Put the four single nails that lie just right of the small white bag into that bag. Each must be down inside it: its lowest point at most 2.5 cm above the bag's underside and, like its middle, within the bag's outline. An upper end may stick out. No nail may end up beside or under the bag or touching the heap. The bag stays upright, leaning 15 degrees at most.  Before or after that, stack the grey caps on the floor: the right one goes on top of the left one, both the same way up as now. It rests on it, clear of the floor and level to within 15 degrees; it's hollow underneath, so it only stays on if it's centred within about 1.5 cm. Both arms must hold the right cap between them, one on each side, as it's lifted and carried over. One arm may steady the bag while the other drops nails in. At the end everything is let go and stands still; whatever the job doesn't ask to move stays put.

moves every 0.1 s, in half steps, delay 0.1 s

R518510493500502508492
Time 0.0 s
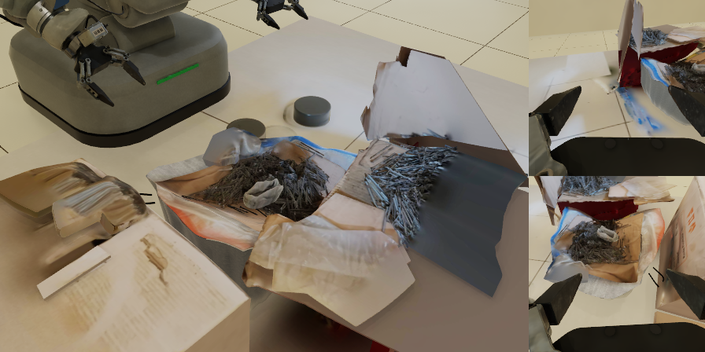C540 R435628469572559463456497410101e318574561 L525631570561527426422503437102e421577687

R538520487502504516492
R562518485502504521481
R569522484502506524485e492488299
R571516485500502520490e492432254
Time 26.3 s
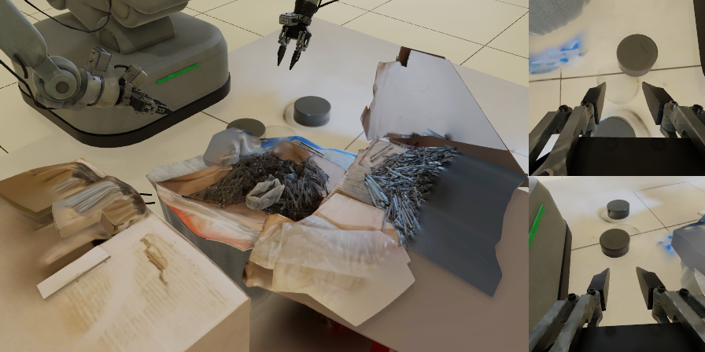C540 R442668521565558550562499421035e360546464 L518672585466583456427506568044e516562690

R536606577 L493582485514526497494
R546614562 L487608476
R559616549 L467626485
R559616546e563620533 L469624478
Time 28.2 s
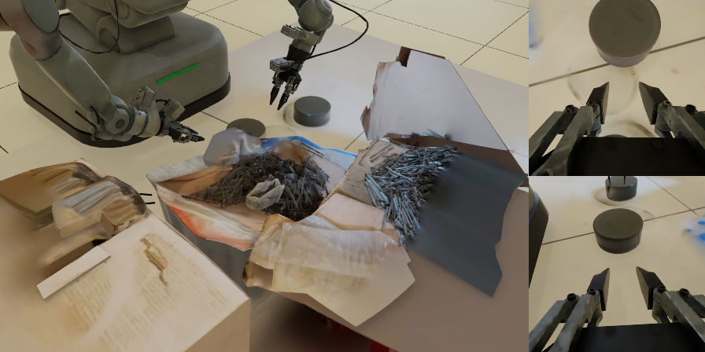C540 R458702540564558550562500421035e388580465 L511704580462587469439501579038e509595676

R561556549e536568538 L467566482
R564560554e533574546 L463568481
R564562552 L464564482
R554546542 L473538485
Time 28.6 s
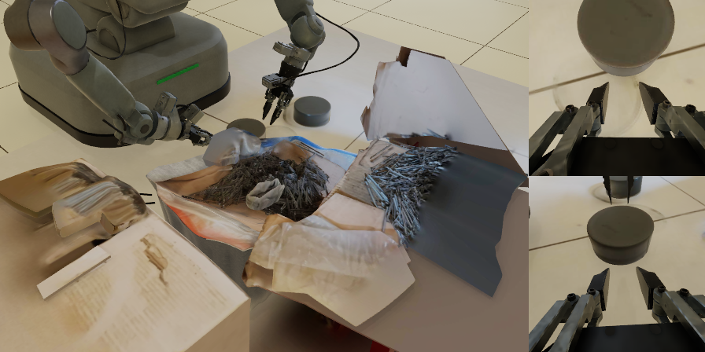C540 R470713550564558551562500422035e396592472 L505716576462587469439501579038e505602671

R543530531 L477514489
R530516521 L484502487
R526506522e504518516 L479500485
R516476515e487498499 L480474486
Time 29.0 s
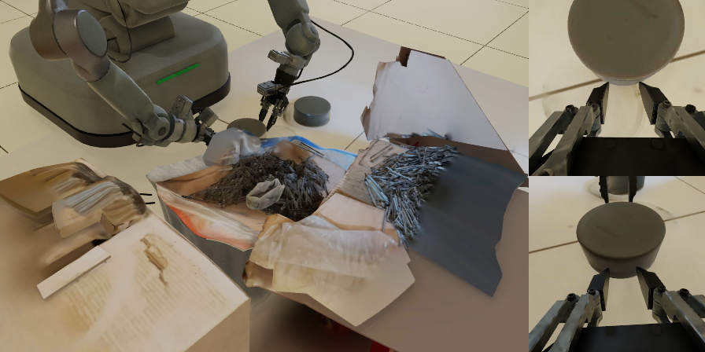C540 R477719556564559550562500421036e402598477 L503720575462588470438500579038e504605669

R514446514 L479450485
R516410515504500496500 L480418486496502504500
R519388518504498496500 L483400489
R551404542506498494500 L519418513
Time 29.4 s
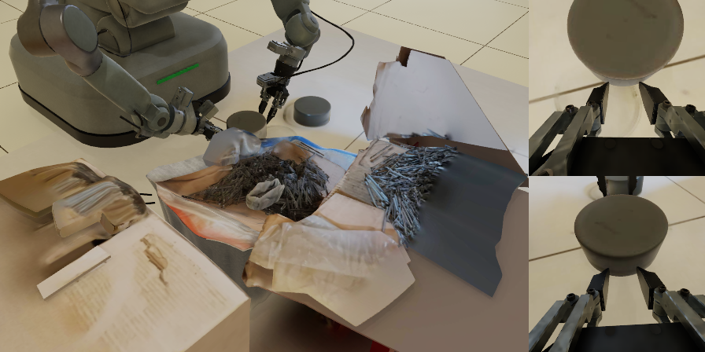C540 R477710555563560549561500421036e399595474 L503710574463588470438500578038e505601672

R584432566506498494500e520512508 L551446536
R613456585506498494500e541540532 L580476559
R621468591506498494500 L587492563
R625474592504498493500 L591498567e511480508
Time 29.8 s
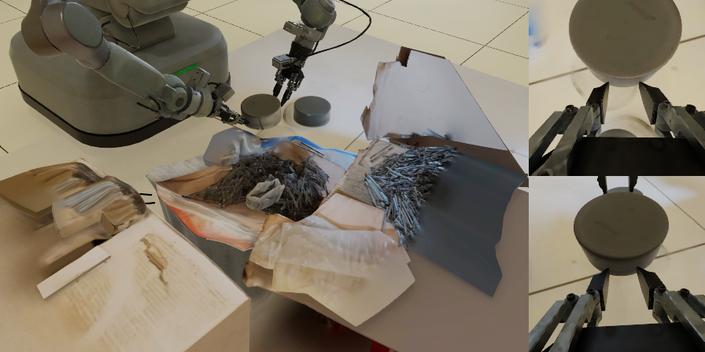C540 R491702565563560549561500421036e403596475 L516701583462588470439501579038e510592677

R627474588503498494500 L593498563e511486503
R625476586503500494500e563548567 L591498561
R625476586504500493500e557550576 L593498560
R618478582506500494500 L585500556
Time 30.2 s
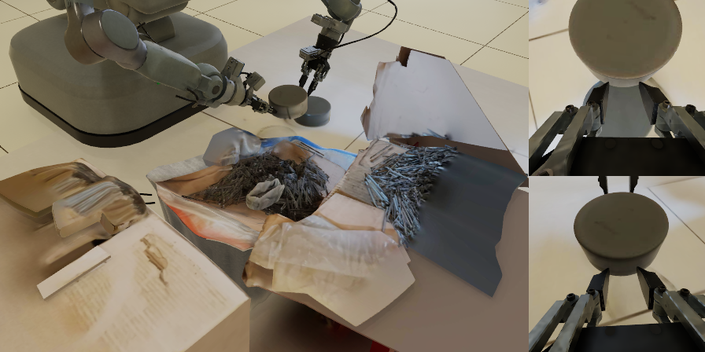C540 R513702580563560549562500422036e417604486 L538701598462588471439500579038e514588678

R614478575503500494500 L580502550
R593480560503500494500 L558504535
R571484547503500494500e526524553 L537508522
R540486528e505518532 L507508501
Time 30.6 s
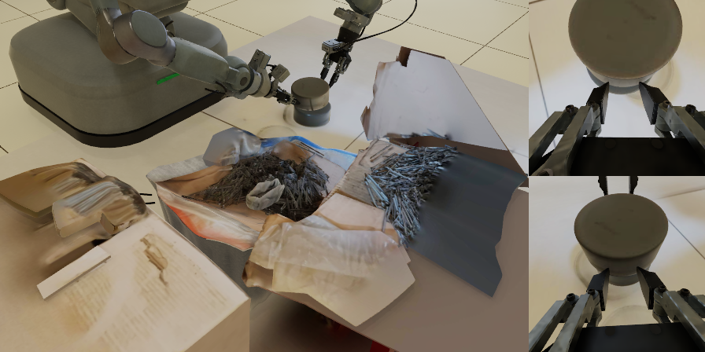C540 R530702591563560550562499422036e428610498 L555701610463588471439500579038e518588674

R521482518 L489506492
R514480514 L481504485
R514480514 L481504485
R514480514 L481502485
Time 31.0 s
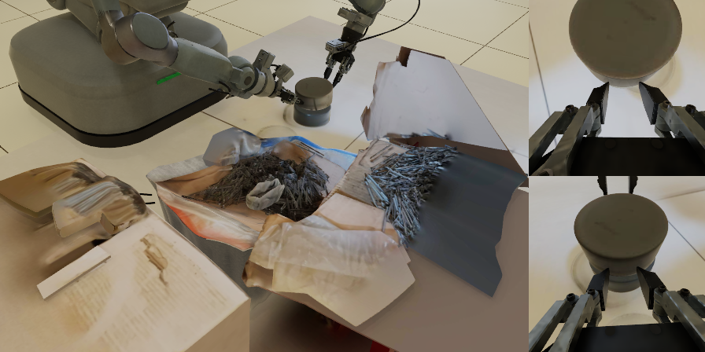C540 R532703592563560549562500421036e428612501 L557701611463588470438500579038e519589673

R514478514 L481502487
R514478514 L481502487
R514478514 L481502487
R514486514 L481512487
R514494514 L481524487
R514496514 L481530487
R514496517504498496500 L481528487
R514492517504498496500e496512518 L482524490
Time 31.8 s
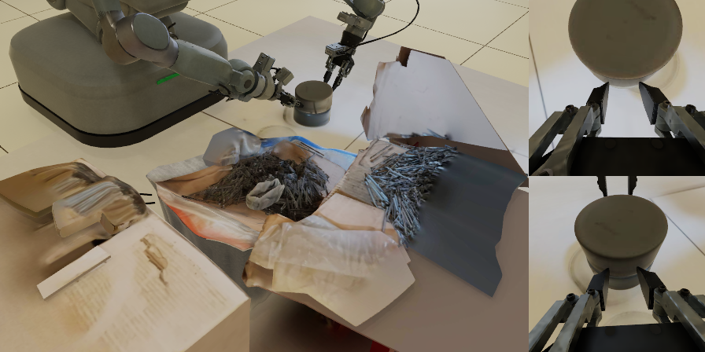C540 R532706592563560549562500421036e427612503 L557705610463588470438501579038e519591671

R514490517e492512517 L480520489e507500493
R506492508 L491512494e511496494
R496500501 L499504501
R483498492 L509500508
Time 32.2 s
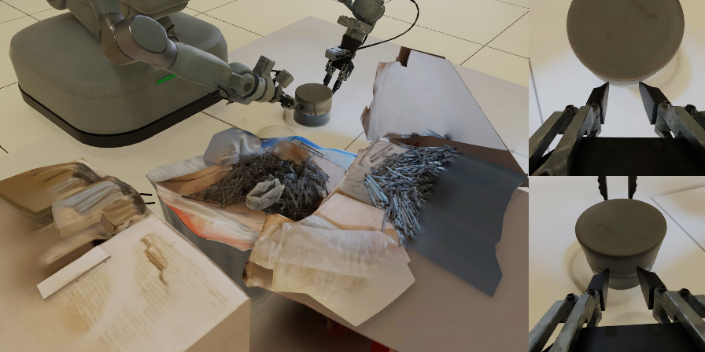C540 R532707592564559550562500421036e425614504 L557708611462587470439501579038e520591669

R473498482 L520496517
R453476465 L533464527
R442452460e429486441 L537432531
R433434454e414478433 L548408536e523434534
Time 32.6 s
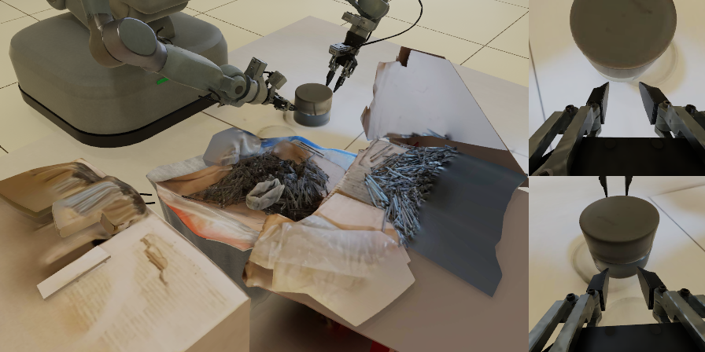C540 R525705586564558550562500421036e419613498 L561703614460586469439500579038e522589669

R432424456 L547402535e524428532
R459448479 L526444525
R491474497 L507484507
R503488508 L490502499
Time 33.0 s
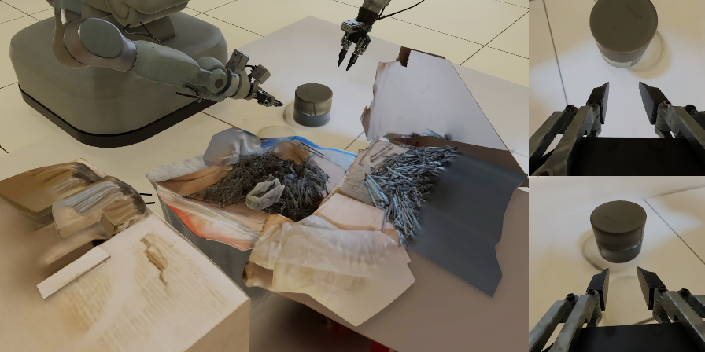C540 R515695578564558550562500421036e406608488 L569689620462587469438501579038e525579674

R503496503 L493500499
R503496503 L494500500
R503496503
R501496501
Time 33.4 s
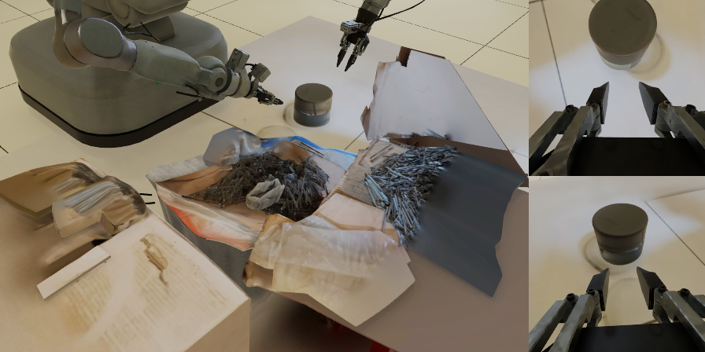C540 R515695579564558551562500422036e406608488 L568689619461587469439501579038e525579674

hold
hold
hold
hold
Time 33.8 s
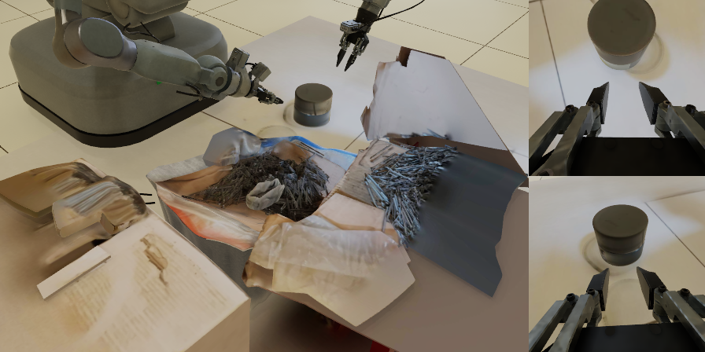C540 R515694579564558551562500422036e406608487 L568689619461587469439500579038e525579674

hold
hold
hold
hold
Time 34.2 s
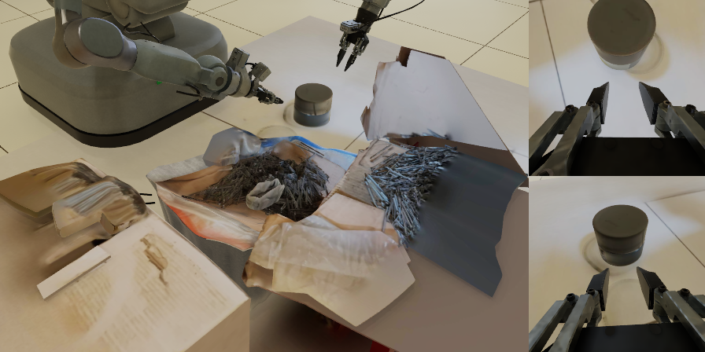C540 R515694579564558551562500422036e406608487 L568689619461587469439500579038e525579674

hold
hold
hold
hold
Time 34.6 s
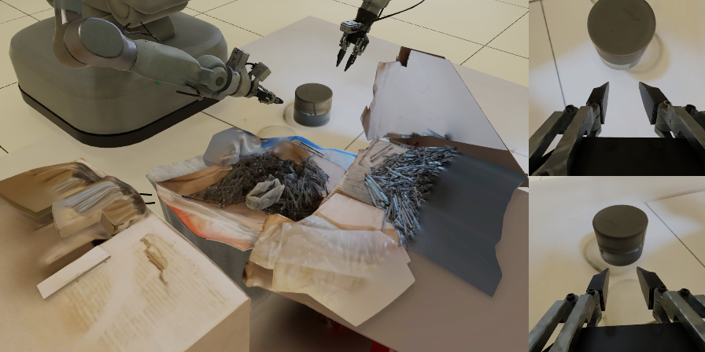C540 R515694579564558551562500422036e406608487 L568689619461587469439500579038e525579674

hold
hold
hold
hold
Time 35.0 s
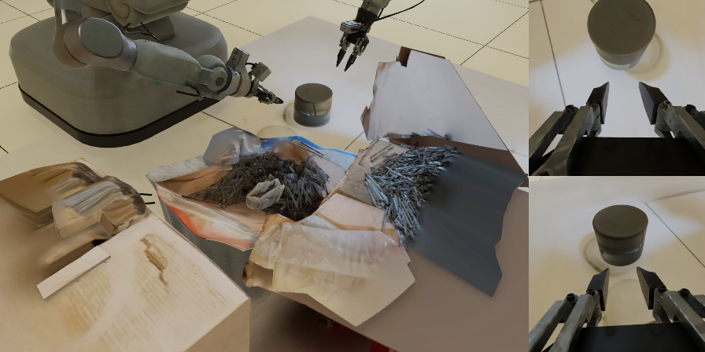C540 R515694579564558551562500422036e406608487 L568689619461587469439500579038e525579674

done
